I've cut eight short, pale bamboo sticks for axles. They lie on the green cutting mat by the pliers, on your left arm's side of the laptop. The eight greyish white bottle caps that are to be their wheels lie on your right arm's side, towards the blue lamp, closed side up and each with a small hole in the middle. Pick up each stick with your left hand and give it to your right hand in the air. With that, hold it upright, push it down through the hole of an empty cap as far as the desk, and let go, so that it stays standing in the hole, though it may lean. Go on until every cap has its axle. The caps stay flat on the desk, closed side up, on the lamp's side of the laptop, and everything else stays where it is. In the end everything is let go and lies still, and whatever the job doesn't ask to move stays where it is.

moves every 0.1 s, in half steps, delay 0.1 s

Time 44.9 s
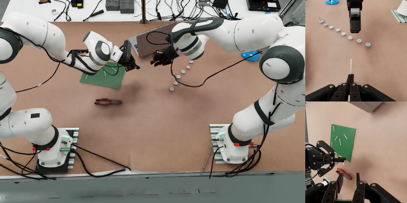C566 R501722407430571497571570504032e604606337 L483735411571571499499500400002e367620354

R472532511499508502500 L540494496
R475526518499508502500 L528498496
R479520520501508503500 L516502496501494503498
R481514519501506503500 L508506498500496504498
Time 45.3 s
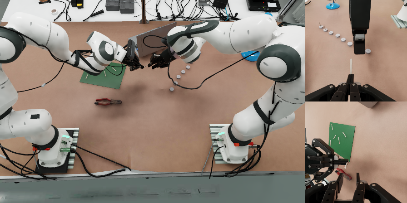C566 R499726406430571496571570503032e603607339 L488733410572569499499500400002e369621355

R484512518501506503500 L505506499500496504498
R485510517502506501500 L507506497
R486512515502506501500 L507506497
R487512513502506501500 L508506495
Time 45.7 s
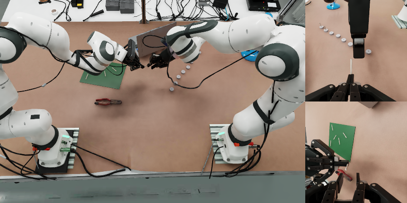C566 R498726406430571496571570503032e602607340 L489733411572569499500500400002e369621355

R487514513502506501500 L508506495
R489514514502506501500 L508506495
R488514516502506501500 L508506495
R488512516502506501500 L508506495
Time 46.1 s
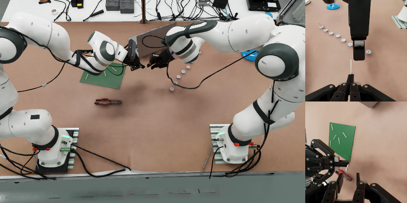C566 R498726406430571496571570503032e602607340 L489733410572569499500499400002e370621355

R486512515502506501500 L507506497
R486514515502506501500 L507506497
R486514515502506501500 L507506497
R486514515502506501500 L508506495
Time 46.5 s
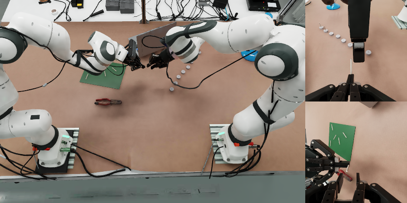C566 R497726406430571496571570503032e602608341 L490733410572570499500499400002e370621355

R488514516502506501500 L507504497
R488514516502506501500 L504502498
R488514516502506501500
R489514514503506502500 L499500502
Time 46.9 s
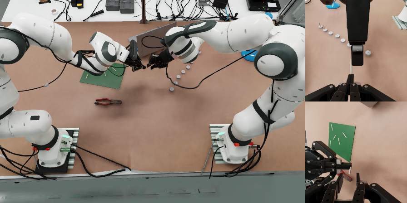C566 R497727407430571497571570502032e602608342 L491733410571570500501499400002e372621355

R488512512501506503500
R490510508 L500498500
R494504506
R498500503
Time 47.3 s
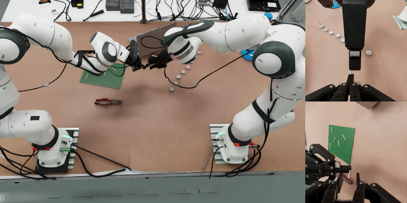C566 R495729408429571498571571500032e601609343 L491734410571570500501499400002e372621355

hold
R501496498
R502496497 L496498500
R502496497 L497498498
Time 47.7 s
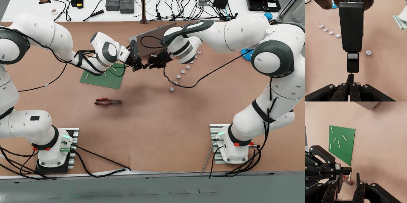C566 R495729408429570498570571501032e601610344 L491734410571570500501499400002e372621355

R504498498 L497498498
R504498498 L497498498
R504498498 L497498498
R504498498 L497498498
R504498498 L497500498
R504498498 L498500496
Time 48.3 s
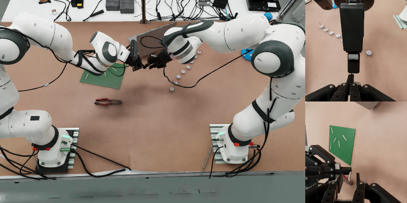C566 R495729408429570499570571501032e601610344 L491733410571571501501500400002e372621354

R504498498 L498502496
R504498498 L498502496
R504498498 L498504496
R504498498 L497502498
R504500498 L497502498
R504500498
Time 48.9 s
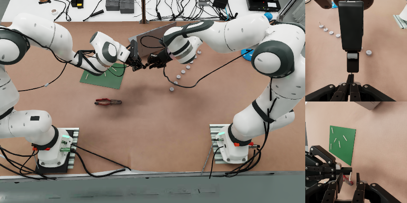C566 R495728408429570499570571501032e601610344 L491733410571571500501499400002e372621354

R505502496
R504502498
R504502498
hold
hold
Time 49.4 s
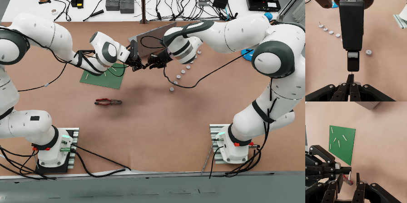C566 R495729408429571499571571501032e601609344 L491733410570571500501500400002e372621354

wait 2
R500500500500500500468
R500500500500500500468
R500500500500500500470
R500500500500500500486
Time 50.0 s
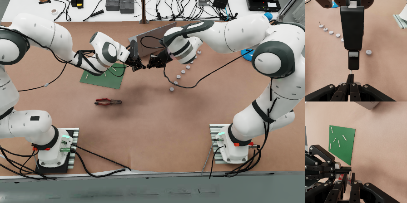C566 R495729408429571499571571501003e601609343 L491733410570571500501500400002e372621354

hold
hold
L500500500500500500519
L500500500500500500519
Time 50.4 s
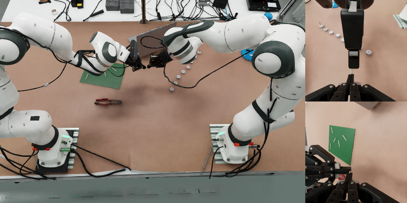C566 R495729408429571499571571501003e601609343 L491733410570571500501500400003e372621354

L500500500500500500518
L500500500500500500505
R511488502 L489488498
R522478502 L478478498
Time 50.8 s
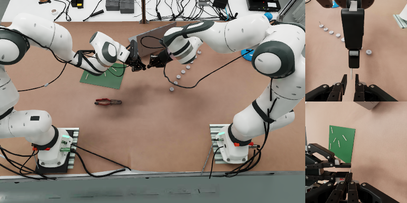C566 R495728408429571499571571501003e602609342 L490733410570571501501500400021e371620353

R555472513500500493497 L443474498496494502500
R584468523498500487497 L414472495494488506500
R607478532497498477497 L385484493488474512500
R617486538499498471497 L370492491484462518500
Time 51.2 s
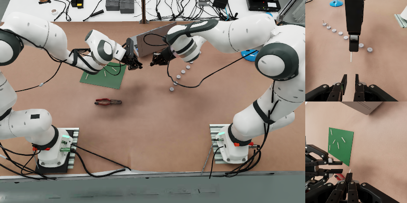C566 R506724413434575500575566502003e604606338 L478731412568573504509496400021e369615347

R616500540498498464497 L365504488480450525500
R612510542498500461497 L365508488477444530500
R610518543498500457497 L366510489475436534500
R607522547496500456497 L366512493474434536500
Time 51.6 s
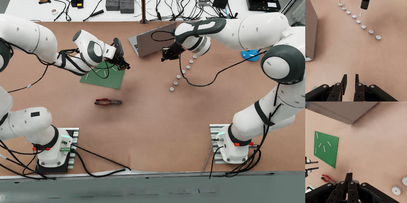C566 R523725420450587500586550502003e607605335 L457735411554584511539487409021e369608334

R605526550498500454497 L369514496474432536500
R602526555498500454497 L372518495474430536500
R598526562499500455497 L375524494472430534500
R593530566498500457497 L378528496472430534500
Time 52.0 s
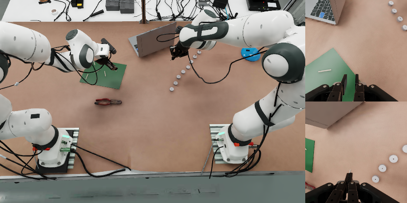C566 R538728425469595500595531502003e609605336 L438738411534593514568486428021e371605326

R588538570497500458497 L380532497473434533500
R585548572496500460497 L386534499474438531500
R581558575497500463497 L390538501476444528500
R580564577499500467497 L394542501477448526500
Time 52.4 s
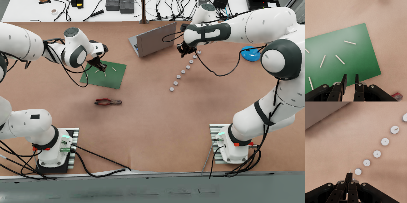C566 R554731432488599500599512502003e609606340 L417744410511599508591493459021e369604324

R578570576498500476497 L399548504481458519500
R577574573499500483497 L404556507484466514500
R574582571498500487497 L410570509490482505500
R574588571500498493497 L410582509493492500500
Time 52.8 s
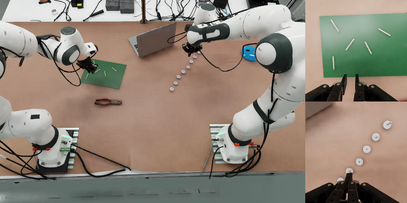C566 R567739439498600499600502500003e609610347 L398749410499600502598502480021e366605327

R558592566500496496497 L429586509495500497500
R548594560500494496497 L446586512497502493500
R529584548500494496497 L476576513500506493500
R516572540502492497497 L493564515500508493500
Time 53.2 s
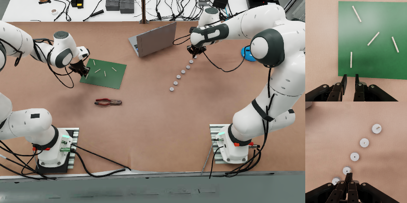C566 R575750445498600499600502499003e610614354 L384759409498600499599502484021e363607333

R505554534502492497497 L510550515501508494500
R503540530502492497497 L514540516501508494500
R504530528502494497497 L517530518500508496500
R503524525502494497497 L518524516500506496500
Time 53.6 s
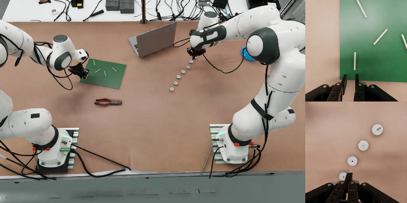C566 R575754446498600498600502499003e609616358 L383764409499600499598501483021e361609337

R503524525502494497497 L519522519502506497500
R504524524502494497497 L521520520502506497500
R504526524502494497497 L521522520502506497500
R504526524502494497497 L522522518501504494500
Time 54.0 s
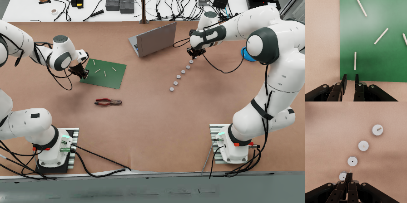C566 R575754446498600498600502499003e609616358 L383764409498600499598502482021e361609338

R504528524502494497497 L520522517
R504528524502494497497 L517520515
R504528524503494495497 L514518516
R504528524503494495497 L514516516
